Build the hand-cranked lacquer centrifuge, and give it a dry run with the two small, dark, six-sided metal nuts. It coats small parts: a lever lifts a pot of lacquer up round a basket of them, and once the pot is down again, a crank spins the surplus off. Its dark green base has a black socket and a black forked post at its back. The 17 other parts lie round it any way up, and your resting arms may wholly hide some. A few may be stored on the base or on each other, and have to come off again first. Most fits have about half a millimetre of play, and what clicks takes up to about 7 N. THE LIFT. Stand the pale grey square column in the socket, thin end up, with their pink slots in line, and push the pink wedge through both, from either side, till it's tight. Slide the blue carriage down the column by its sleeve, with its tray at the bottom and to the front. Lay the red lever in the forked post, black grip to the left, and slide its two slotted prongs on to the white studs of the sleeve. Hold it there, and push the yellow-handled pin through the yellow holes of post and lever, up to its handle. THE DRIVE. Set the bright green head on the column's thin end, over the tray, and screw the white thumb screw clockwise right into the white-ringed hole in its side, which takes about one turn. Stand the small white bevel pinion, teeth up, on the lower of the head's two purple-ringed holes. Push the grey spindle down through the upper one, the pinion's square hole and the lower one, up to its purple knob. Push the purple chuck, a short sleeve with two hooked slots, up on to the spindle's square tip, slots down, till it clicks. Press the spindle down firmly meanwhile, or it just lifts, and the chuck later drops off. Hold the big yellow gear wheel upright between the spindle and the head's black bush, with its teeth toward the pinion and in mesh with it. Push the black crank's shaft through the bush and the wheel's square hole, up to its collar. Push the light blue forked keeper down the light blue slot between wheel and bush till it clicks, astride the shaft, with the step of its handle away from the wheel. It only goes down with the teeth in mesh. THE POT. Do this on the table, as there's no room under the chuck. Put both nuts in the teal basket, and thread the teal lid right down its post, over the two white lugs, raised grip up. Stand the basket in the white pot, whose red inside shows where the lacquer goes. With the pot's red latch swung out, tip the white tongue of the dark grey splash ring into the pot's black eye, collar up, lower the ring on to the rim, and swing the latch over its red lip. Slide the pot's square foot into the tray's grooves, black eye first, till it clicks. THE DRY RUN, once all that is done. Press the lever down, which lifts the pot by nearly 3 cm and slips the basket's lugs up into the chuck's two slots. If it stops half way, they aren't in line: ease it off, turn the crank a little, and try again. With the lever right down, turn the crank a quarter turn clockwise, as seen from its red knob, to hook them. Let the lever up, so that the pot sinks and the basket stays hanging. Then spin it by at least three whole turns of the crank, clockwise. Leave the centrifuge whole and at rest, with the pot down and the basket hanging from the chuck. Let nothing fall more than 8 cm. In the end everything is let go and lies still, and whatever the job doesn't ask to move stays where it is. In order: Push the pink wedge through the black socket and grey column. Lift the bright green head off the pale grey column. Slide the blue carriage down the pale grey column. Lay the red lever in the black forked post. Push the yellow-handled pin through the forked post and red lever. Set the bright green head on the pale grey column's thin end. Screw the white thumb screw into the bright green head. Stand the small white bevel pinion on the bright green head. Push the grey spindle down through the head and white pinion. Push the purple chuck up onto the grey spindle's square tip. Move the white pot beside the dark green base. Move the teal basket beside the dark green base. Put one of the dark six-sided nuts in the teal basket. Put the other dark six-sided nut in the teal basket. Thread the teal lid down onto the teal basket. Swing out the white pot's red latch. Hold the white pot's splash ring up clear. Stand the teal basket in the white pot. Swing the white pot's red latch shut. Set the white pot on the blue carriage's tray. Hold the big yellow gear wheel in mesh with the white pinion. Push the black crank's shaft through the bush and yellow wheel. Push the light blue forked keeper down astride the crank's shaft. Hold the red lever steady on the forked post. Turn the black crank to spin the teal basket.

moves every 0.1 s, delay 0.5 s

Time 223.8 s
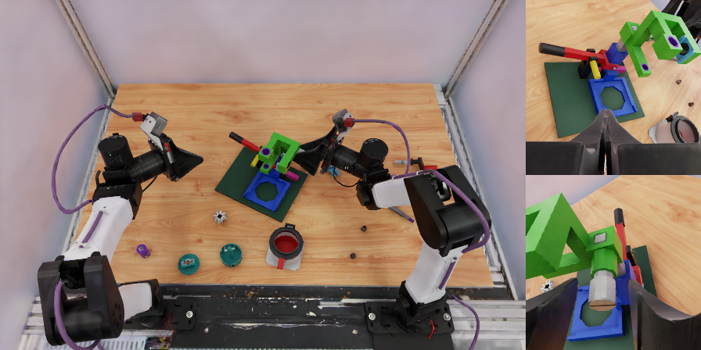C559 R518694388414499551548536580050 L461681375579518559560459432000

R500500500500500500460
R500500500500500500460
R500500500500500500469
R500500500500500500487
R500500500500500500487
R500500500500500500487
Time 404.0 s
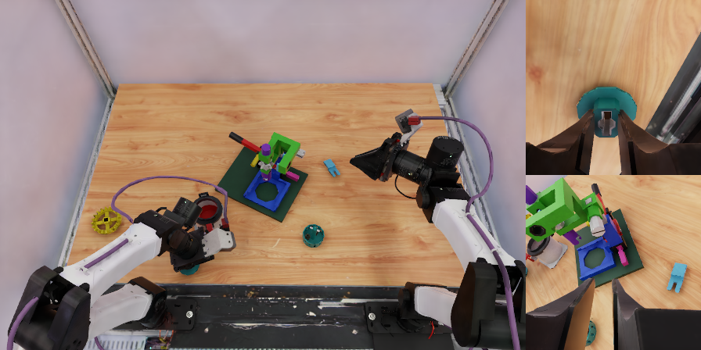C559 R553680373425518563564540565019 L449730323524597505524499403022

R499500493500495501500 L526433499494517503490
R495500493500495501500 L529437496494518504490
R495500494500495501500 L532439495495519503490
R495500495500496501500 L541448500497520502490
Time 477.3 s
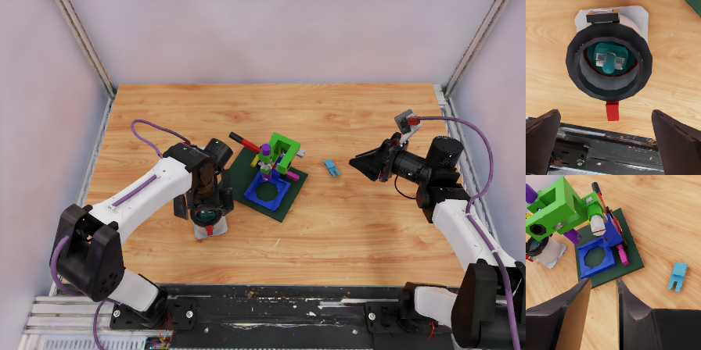C559 R551681372424518562564540566026 L460707351486593535599511511087

L494473509546488492500
L494485506534489491500
L496495504524491492500
L498502505515493494500
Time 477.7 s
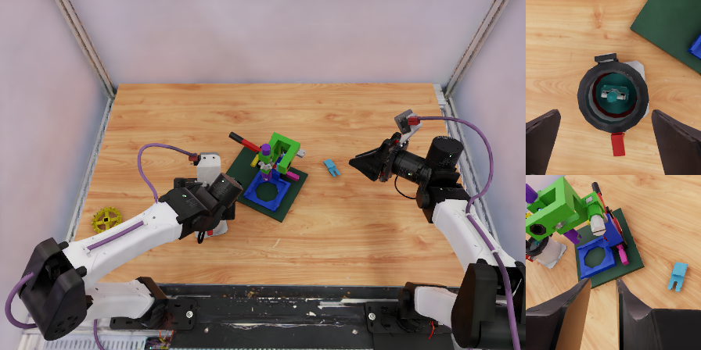C559 R551681372424518562564540566026 L460704355482561577598515511087

L497507505509494497500
L497505504506495498500
L497502503505496499500
L496499502504497499500
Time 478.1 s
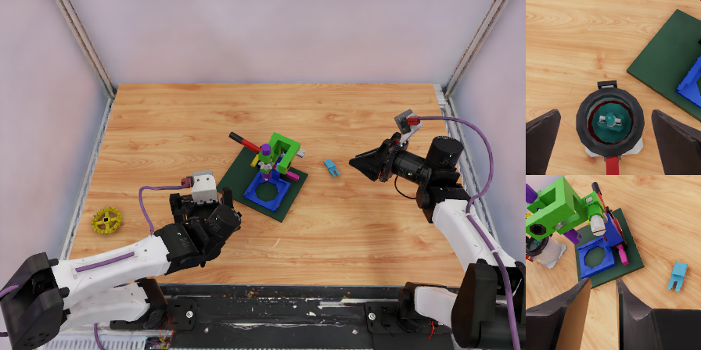C559 R551681372424518562564540566026 L459701356481533592598505518087

L496500501503497500500
L495501500502497501500
L495501500502497501500
L496501500
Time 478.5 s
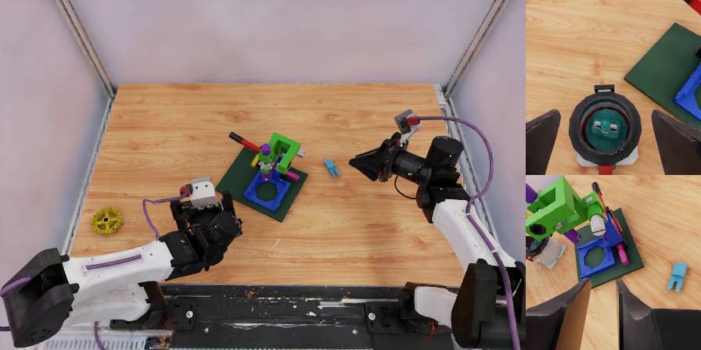C559 R551681372424518562564540566026 L460703357480529594598501521087

L497502500
hold
hold
hold
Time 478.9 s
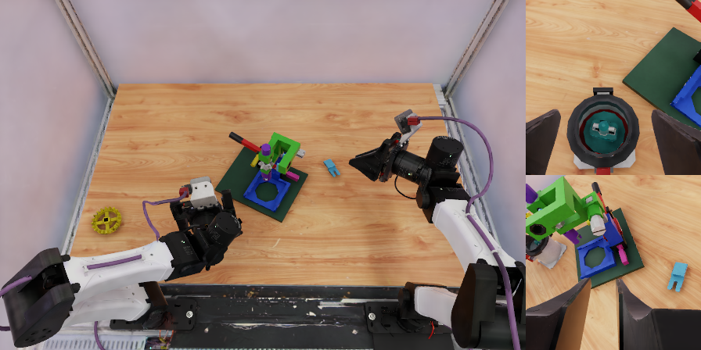C559 R551681372424518562564540566026 L459703357479527594598500522087

hold
L500506500
L499511500
L499516500
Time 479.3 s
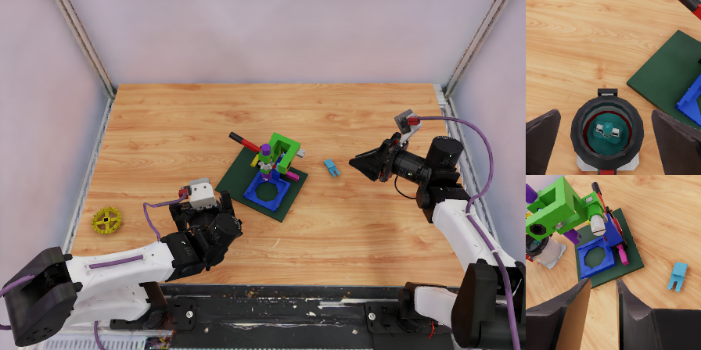C559 R551681372424518562564540566026 L458703357477526594597501523087

L500515501
L502509502
L503506502
L503506502
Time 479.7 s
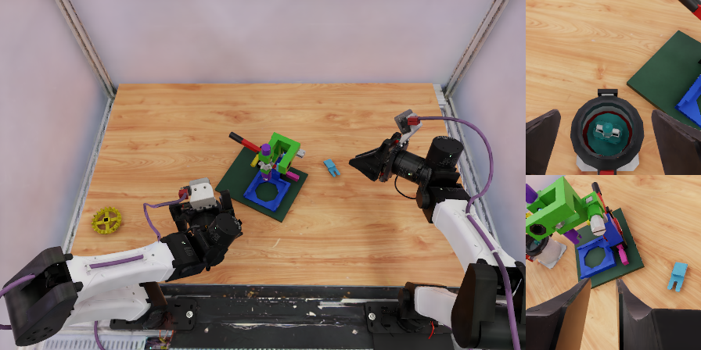C559 R551681372424518562564540566026 L458704357477526594597501523087

L502507502
L501509501
L501508501
L502508501
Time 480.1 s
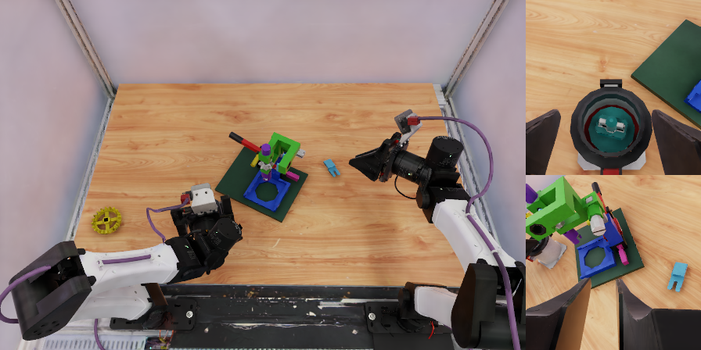C559 R551681372424518562564540566026 L458709357477526594597502523087

L501505502
L502502502
L502500502
hold
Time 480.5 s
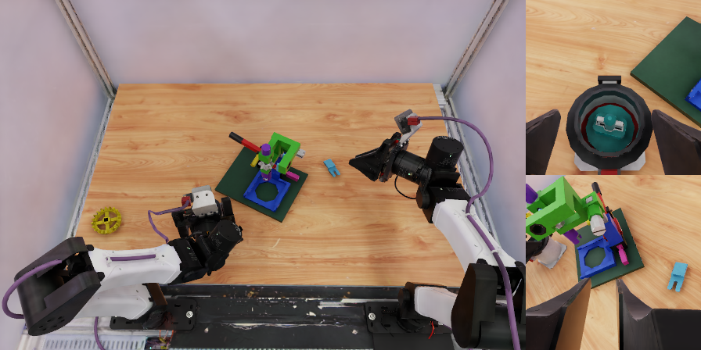C559 R551681372424518562564540566026 L458712357477526594597501523087

hold
L500501500499500500465
L500501500499500500465
L500501500499500500475
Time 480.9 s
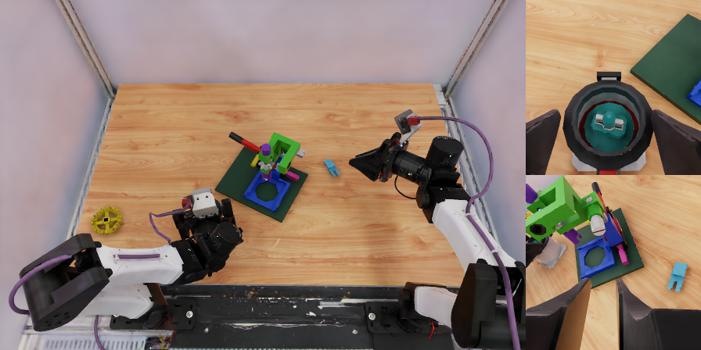C559 R551681372424518562564540566026 L458713357477526594597500523087

L500501500499500500487
L500501500499500500487
L500500500499500500487
hold
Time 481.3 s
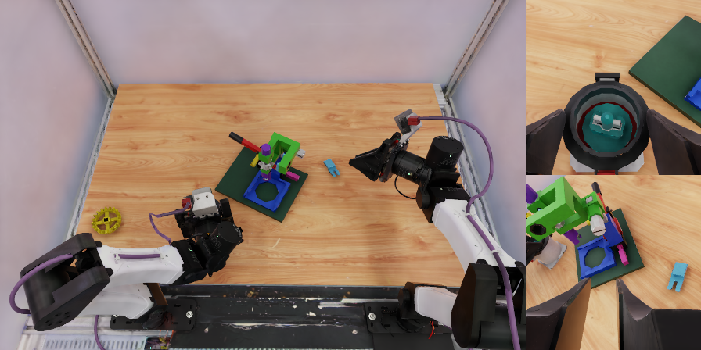C559 R551681372424518562564540566026 L458713357477525594597500523066

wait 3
L500493500499500501490
L499485499498501503490
L509472500498506501490
L519459502499512499490
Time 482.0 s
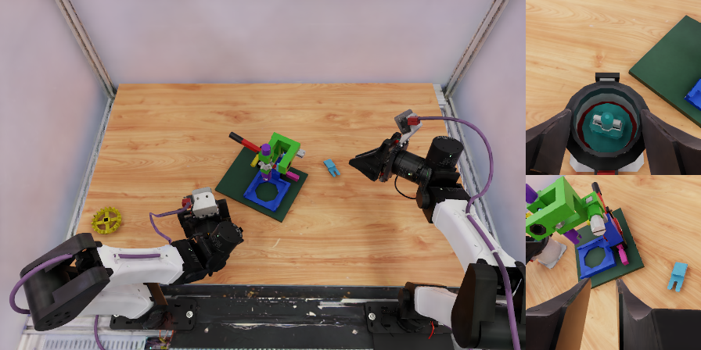C559 R551681372424518562564540566026 L458713357477526594597500524066

L541459502500525496490
L558466500501538496490
L565477497502545498490
L570480495505548497490
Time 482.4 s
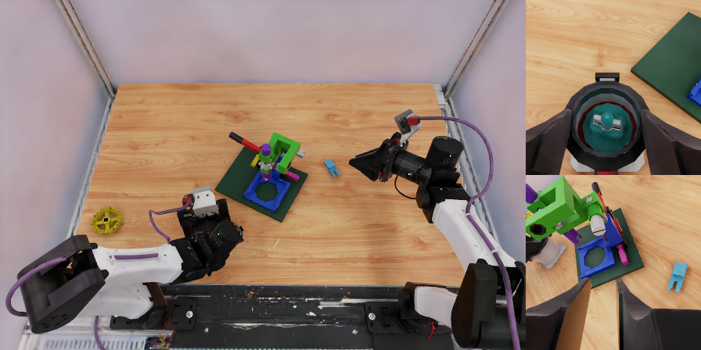C559 R551681372424518562564540566026 L458710356479529593598503521066

L565483494508545495490
L560483493509542493490
L547483503510530491490
L538484511510519491490
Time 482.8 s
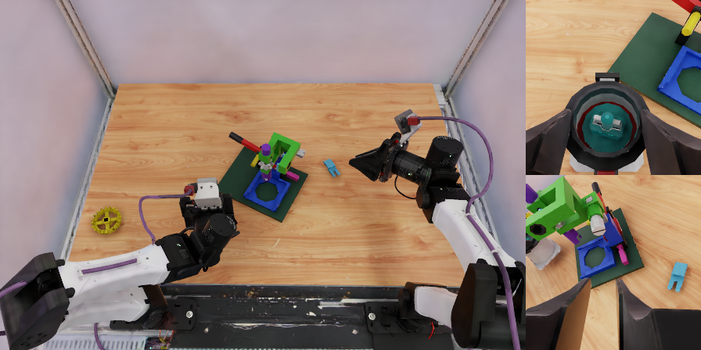C559 R551681372424518562564540566026 L470704356508534594600502491066

L529485515510511491490
L523485515509507491490
L518477512510504490490
L515473510511503489490
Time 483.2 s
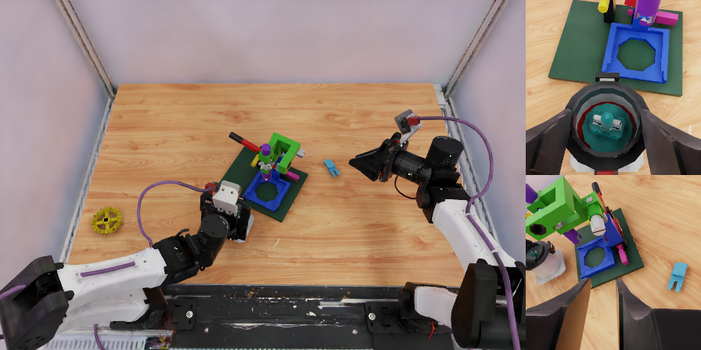C559 R551681372424518562564540566026 L481707353537537586591502460066

L514471508511503489490
L513472507510502490490
L512474507509502491490
L511475507509502491490
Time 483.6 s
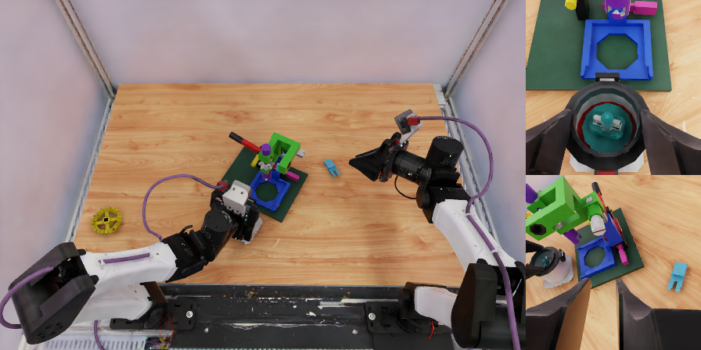C559 R551681372424518562564540566026 L485711355542539582588503453065

L511476506509502491490
L509478506508501491490
L507482505506500493490
L506485504504500494490
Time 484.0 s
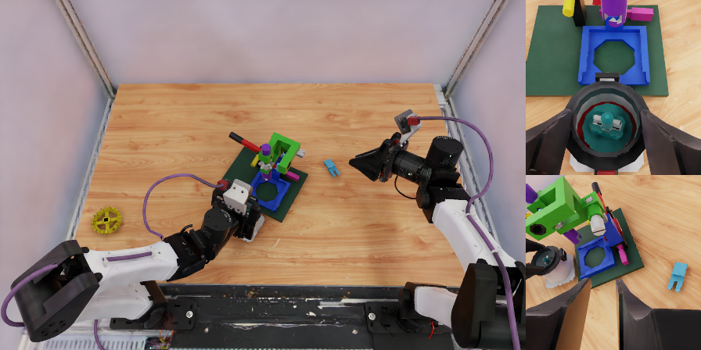C559 R551681372424518562564540566026 L486710355544536582588503452065

L504489503503500495490
L503492502502500497490
L502495501
L501498500
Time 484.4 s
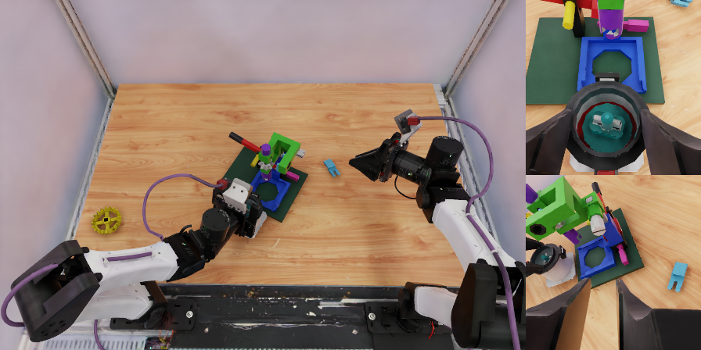C559 R551681372424518562564540566026 L488707357546531584588501452065

hold
hold
L501503501
L502506502
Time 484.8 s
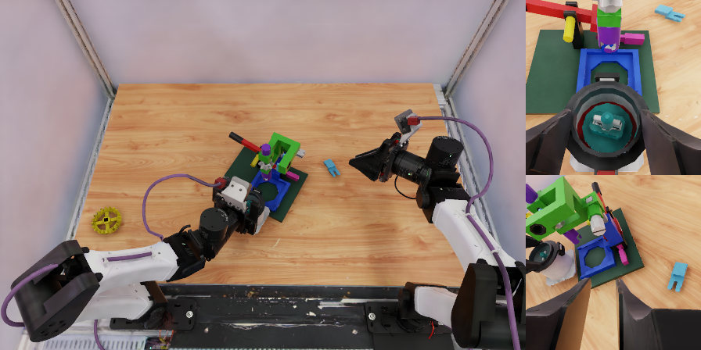C559 R551681372424518562564540566026 L489704357547527584588500452065

L503508503
L503510503
L502509503
L501509504
L500508503
L499506502
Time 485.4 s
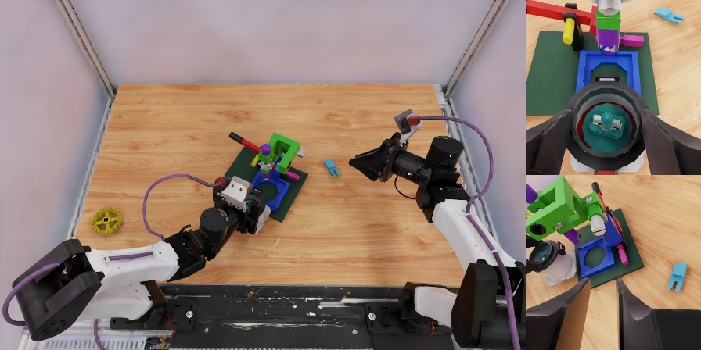C559 R551681372424518562564540566026 L489706358546528584588500452065

L498504501
L498503500
L497504500
L497505500
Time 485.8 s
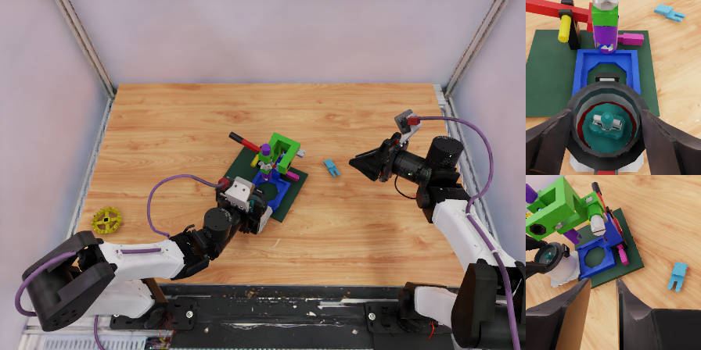C559 R551681372424518562564540566026 L490708359547527584588500452065

L497505499
L498504499
L499502499
hold
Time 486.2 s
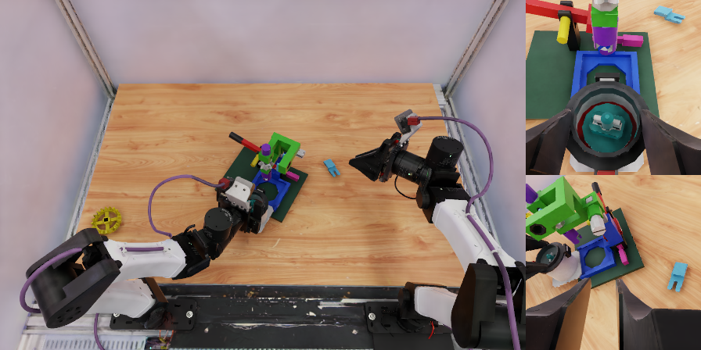C559 R551681372424518562564540566026 L491707359547526584588499452065

hold
hold
L502500503501500500490
L503500506
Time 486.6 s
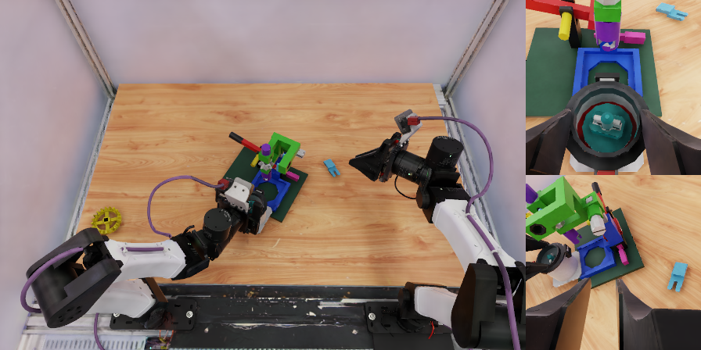C559 R551681372424518562564540566026 L490708359546527584588500452065

L504500507
L503499506
L503499503
L503499502
L503499502
L503499502
L503499502
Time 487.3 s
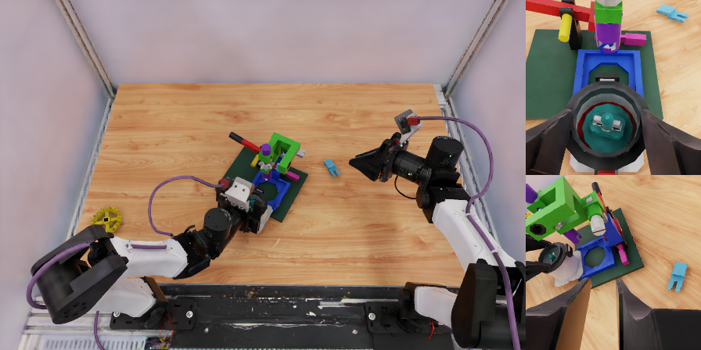C559 R551681372424518562564540566026 L490709360546526585588499452065

L502499502
hold
hold
hold
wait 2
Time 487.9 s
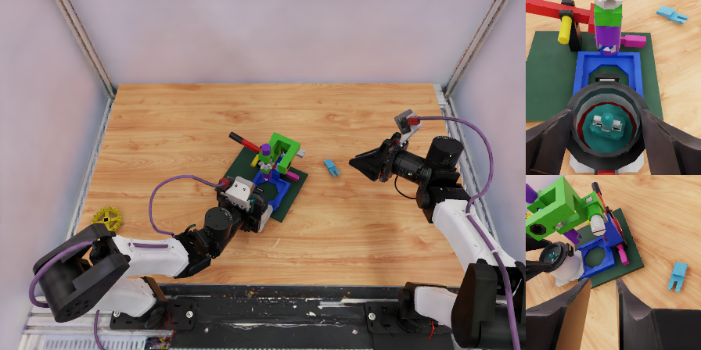C559 R551681372424518562564540566026 L491709360547526585588500452065

hold
L500500501
L501500502501500499490
L502500504
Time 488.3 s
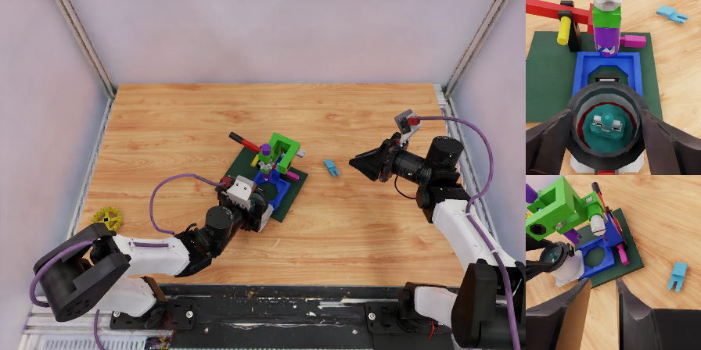C559 R551681372424518562564540566026 L491709361546527584588500452065

L503500506
L503499505
L502499503
hold
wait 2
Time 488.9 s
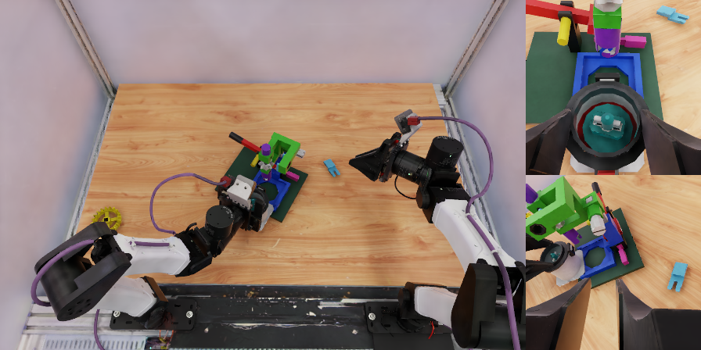C559 R551681372424518562564540566026 L491709362546526585588500452065

L503495505502500499490
L506491510503500498490
L509490515503500497490
L511489518503500497490
L512489519503500497490
